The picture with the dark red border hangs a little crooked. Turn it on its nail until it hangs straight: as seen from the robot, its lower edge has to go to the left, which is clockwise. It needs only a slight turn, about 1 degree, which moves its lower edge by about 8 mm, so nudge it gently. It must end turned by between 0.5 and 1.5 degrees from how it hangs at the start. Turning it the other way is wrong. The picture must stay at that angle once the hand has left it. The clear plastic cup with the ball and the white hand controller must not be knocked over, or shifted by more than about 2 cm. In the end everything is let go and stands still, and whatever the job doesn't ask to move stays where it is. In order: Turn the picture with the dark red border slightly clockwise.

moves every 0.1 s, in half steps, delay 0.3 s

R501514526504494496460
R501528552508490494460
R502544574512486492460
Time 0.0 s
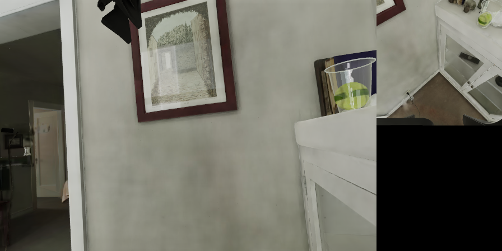C497 R471441360561570538551502414075

R500560582512484494462
R504562582512484492484
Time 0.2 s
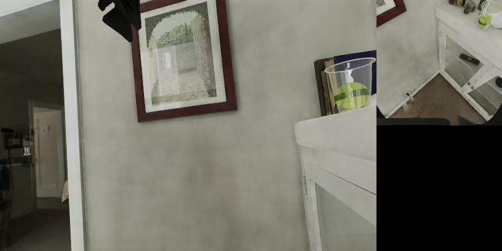C497 R472440361562568539552502415049

R507550566510488494500
R509550568512488494500
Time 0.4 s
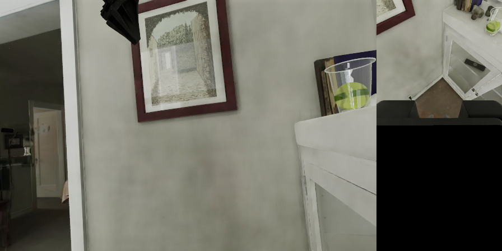C497 R471443367562565544556503418009

R510550574512488494500
R506560584514486494500
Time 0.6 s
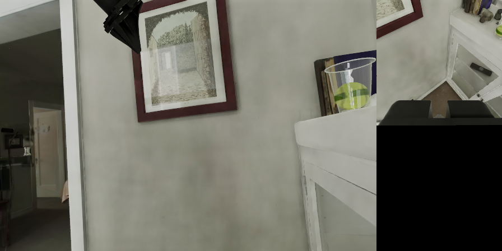C497 R471446373561562549560504420000

R501556568510488496500
R501556566510488496500
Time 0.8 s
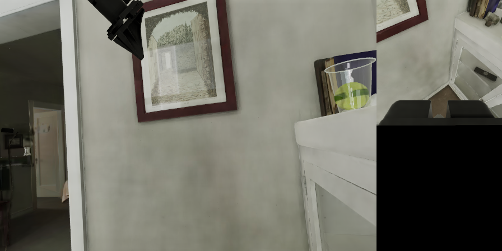C497 R472448378561559552562504422000

R504550572512486494500
R504556584514484492500
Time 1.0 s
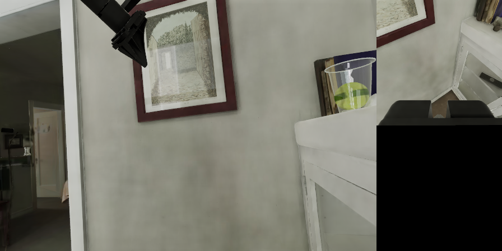C497 R472453385560556558566505425000

R497556566510486496500
R497556564510486496500
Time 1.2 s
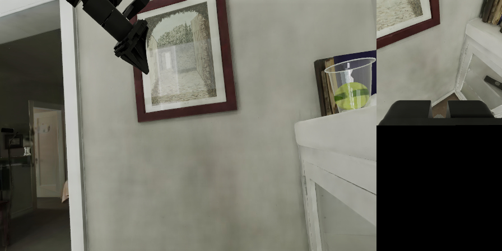C497 R473454389560553560568506427000

R499552570512484494500
R502556582514482492500
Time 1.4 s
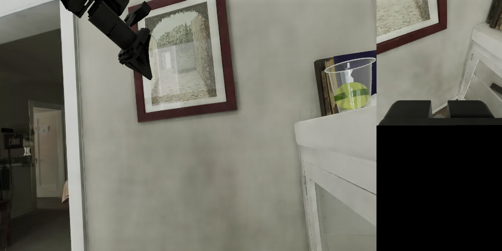C497 R474457395559550564571506430000

R495554564508484494500
R495552564508484494500
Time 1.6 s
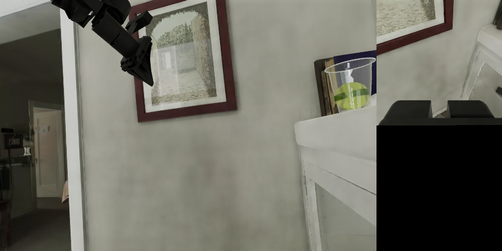C497 R474460400558547567573507432000

R497546570512484492500
R500550582512482490500
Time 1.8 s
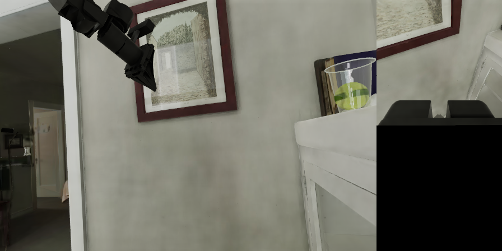C497 R475463406556543571576507436000

R497544566510484492500
R502530572512484490500
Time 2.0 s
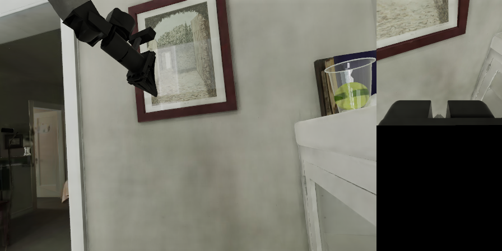C497 R475466410554540574578508438000

R508520578516482486500
R510524592516480484500
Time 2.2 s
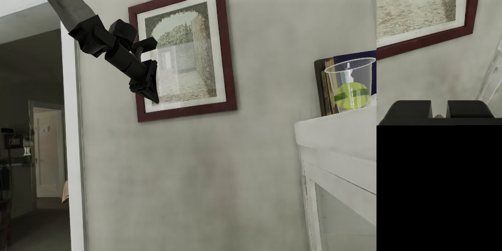C497 R474473417551539577581508442000

R502528572512484488500
R497534570510482490500
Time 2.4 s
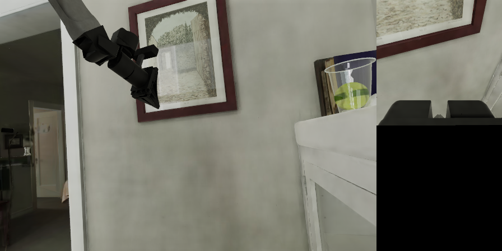C497 R475473420550536579582508444000

R500534574510482488500
R506538586512480486500
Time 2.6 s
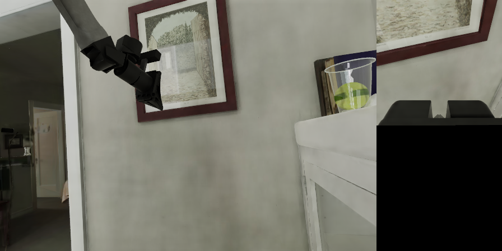C497 R477475427548530582585508448000

R499538566508484490500
R497542564508482490500
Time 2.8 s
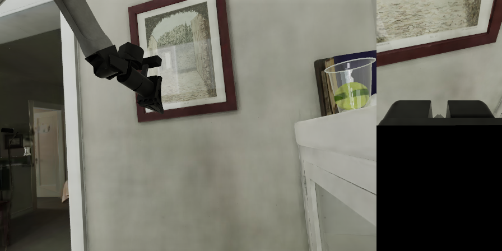C497 R477477432546527585587507451000

R499542570508482490500
R504544584512480488500
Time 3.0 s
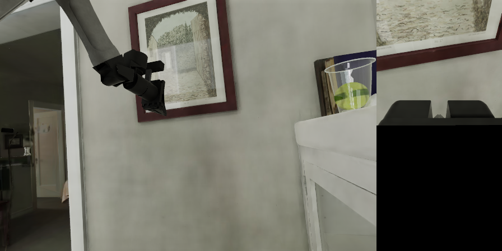C497 R478478439543522588589506455000

R495544566506482492500
R493548564504484494500
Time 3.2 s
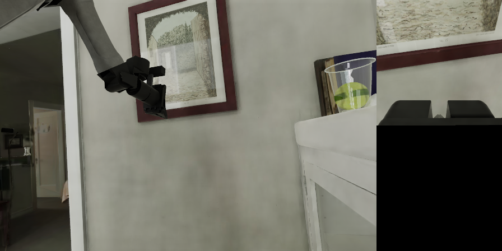C497 R479480444540519590591505458000

R495546564502486494500
R501544568502488494500
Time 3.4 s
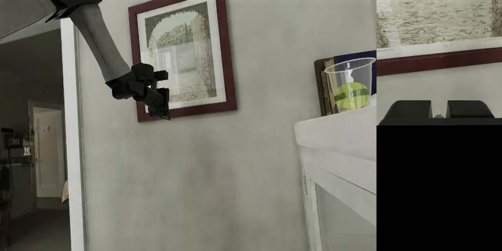C497 R481482450538514592592504462000

R497550556500490496500
R491554536496492500500
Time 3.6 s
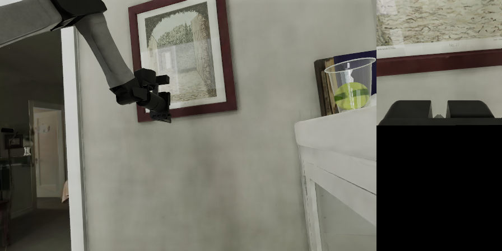C497 R482483457534510593594503465000

R491558528492494502500
R493560524490494502500
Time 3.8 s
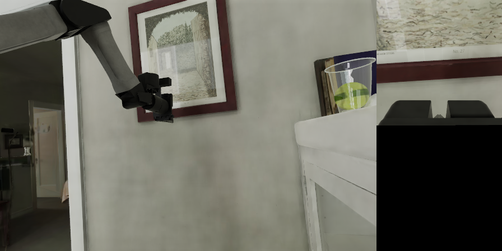C497 R483483461533506594594502467000

R493560524490494504500
R490562520488496504500
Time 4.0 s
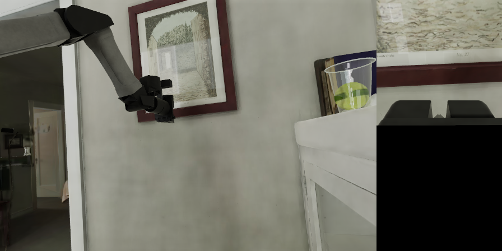C497 R483483465531504595595501469000

R488568516486496506500
R488568514486496506500
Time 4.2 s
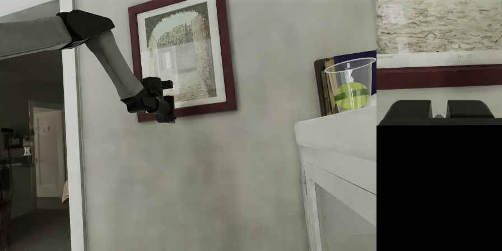C497 R484483467531503595595501469000

R488568514486496506500
R490570514486498506500
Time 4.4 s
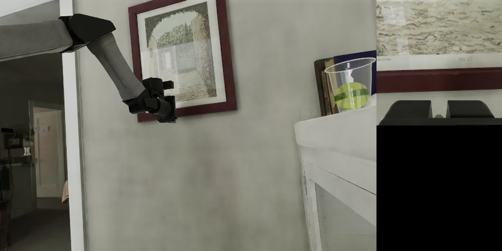C497 R485482469531502595595500469000

R488568508486498506500
R486568504486498506500
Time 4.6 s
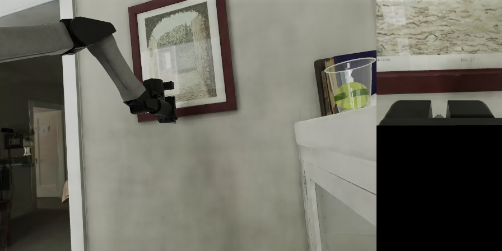C497 R485483470530502595595500470000

R486566498486498506500
R488564498486498506500
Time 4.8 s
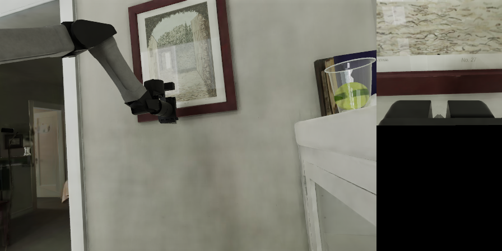C497 R485483471530502595595500470000

R488562498486498506500
R488562498486498506500
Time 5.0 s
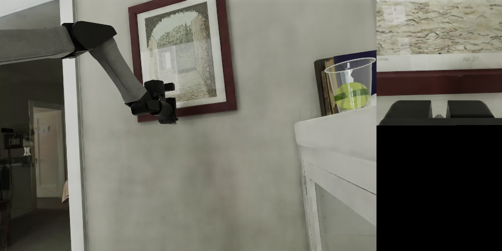C497 R485484472530502595595500470000

R490556496488498504500
R490540498492498504500
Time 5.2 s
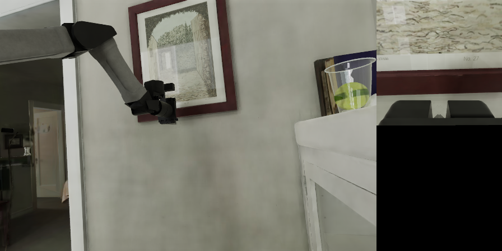C497 R485484472530502595595500470000

R494518498
hold
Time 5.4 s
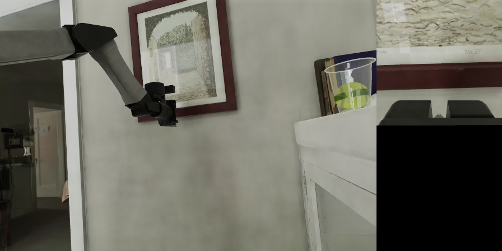C497 R484488472529505595596501470000

R500490500
R500490500
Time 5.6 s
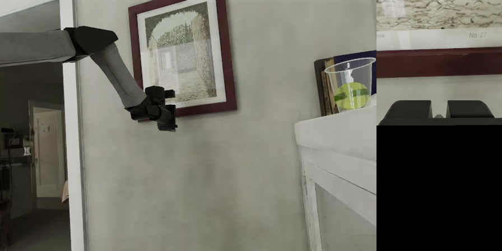C497 R483492471529509595596501471000

R502490500
R502490500
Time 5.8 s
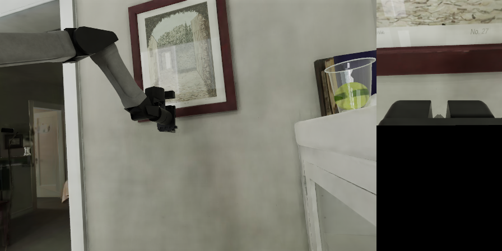C497 R483493471529509595596502471000

R502490500
R502490500
R502490500
R502492500
R502492500
R502494500
R502496500
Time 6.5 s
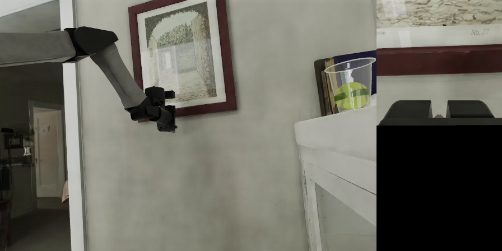C497 R483493471528509595596501471000

hold
R502496500
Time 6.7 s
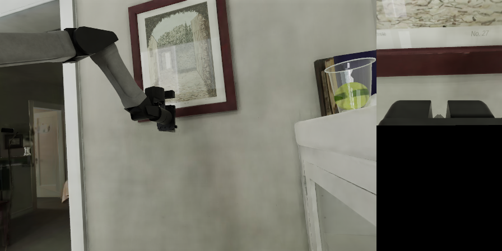C497 R483492471528508596596501471000

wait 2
R500512506498502502500
R500526514496502506500
R500534520496502508500
R497548526494500510500
R491558524492500514500
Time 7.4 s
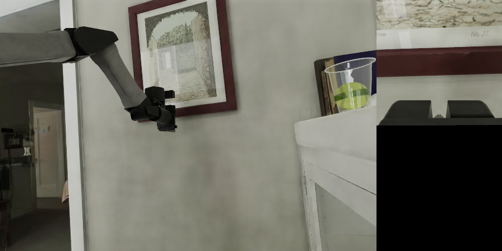C497 R483492472528508596596501471000

R488564522490502516500
R490542520494502512500
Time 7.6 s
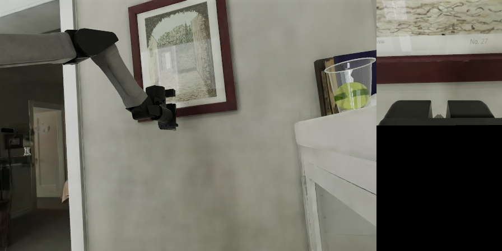C497 R484490474528506596596501471000

R494514518500502506500
R500478516510502498500
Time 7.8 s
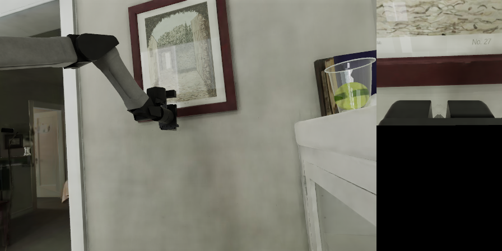C497 R484492476528506596596503472000

R504454514518504494500
R504434512524504487500
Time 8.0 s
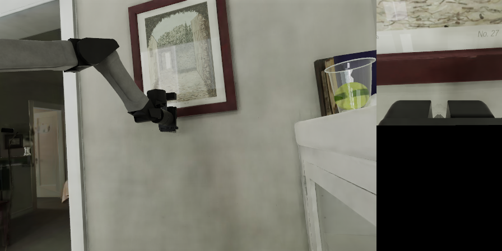C497 R484492477527506596596504472000

R504416512530502485500
R502410510532502483500
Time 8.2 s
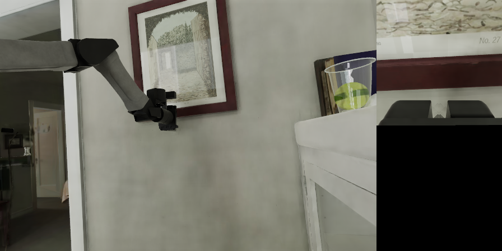C497 R484490478527504596596504472000

R500408508534502483500
R498408506534502483500
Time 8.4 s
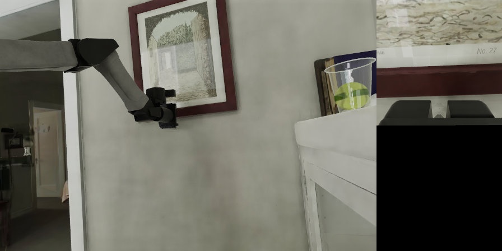C497 R484487479528499596596502472000

R496408504534502483500
R494408502534502483500
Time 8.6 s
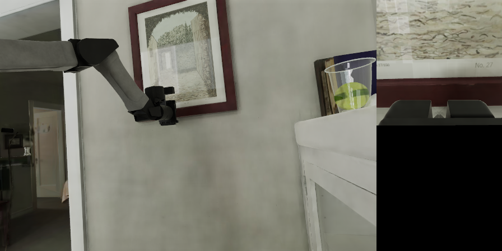C497 R484482479528492596596500472000

R494398500536500479500
R488400502536498479500
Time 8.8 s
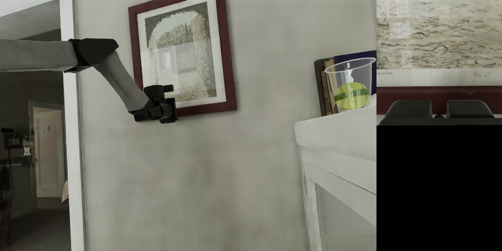C497 R484480479527488595596499472000

R484400504534496479500
R480402504532492479500
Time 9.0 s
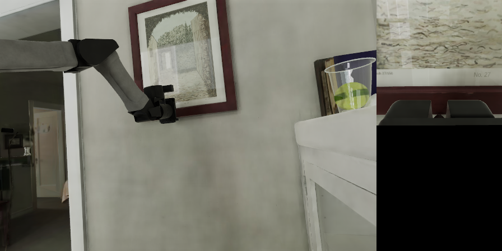C497 R484480479527487595596499472000

R474402507532490479500
R472404507530488479500
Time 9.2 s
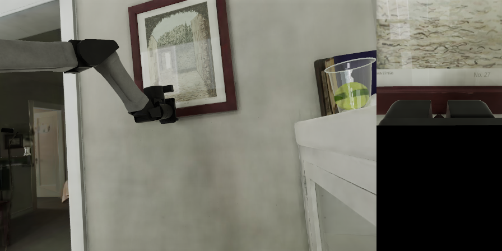C497 R484480479527487595596499472000

R472404507530488479500
R478422508524490485500
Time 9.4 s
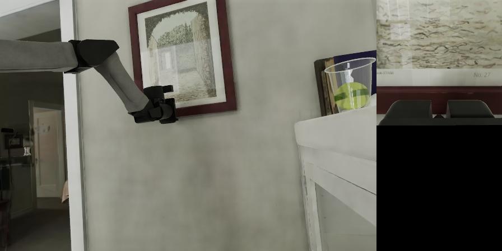C497 R484480479526486595596499473000

R484440508516492490500
R488468510506494498500
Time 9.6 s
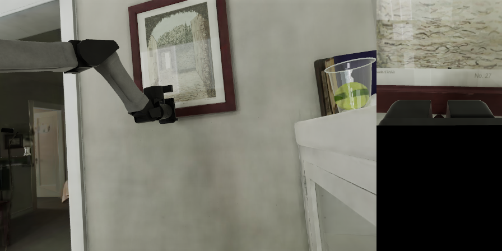C497 R483479479524486596597498475000

R490494510496496504500
R488520508486496510500
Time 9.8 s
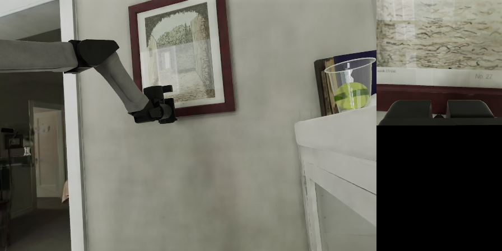C497 R482479480523486596597498477000

R488546508476496517500
R486546492478496514500
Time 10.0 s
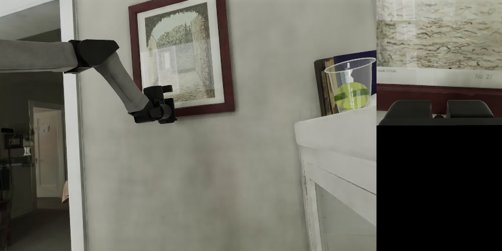C497 R482479480522486596597498477000

R481538476484498510500
R477524454492498508500
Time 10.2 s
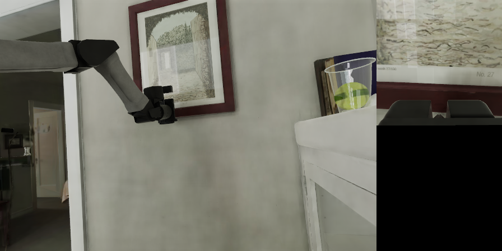C497 R482481480522489597598499478000

R479504446
R483474452
